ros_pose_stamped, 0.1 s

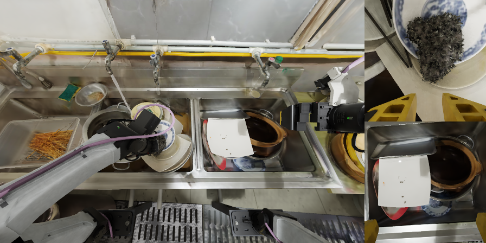R 282 -332 305, 49 0 -87, 0 -100 0, 94. L 269 135 74, 20 -4 -98, 19 -98 8, 24. Camera 106 0 618, 47 0 -88, 0 -100 0
right_pose: {position: {x: 0.2818, y: -0.3316, z: 0.3050}, orientation: {x: -0.968, y: -0.001, z: -0.252, w: 0.002}}
right_gripper: {position: 0.0944}
left_pose: {position: {x: 0.2691, y: 0.1350, z: 0.0736}, orientation: {x: 0.990, y: 0.097, z: 0.099, w: 0.030}}
left_gripper: {position: 0.0236}

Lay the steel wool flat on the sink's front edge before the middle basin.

right_pose: {position: {x: 0.2817, y: -0.3316, z: 0.3050}, orientation: {x: -0.968, y: -0.001, z: -0.252, w: 0.002}}
left_pose: {position: {x: 0.2690, y: 0.1351, z: 0.0735}, orientation: {x: 0.990, y: 0.097, z: 0.099, w: 0.029}}
left_gripper: {position: 0.0212}
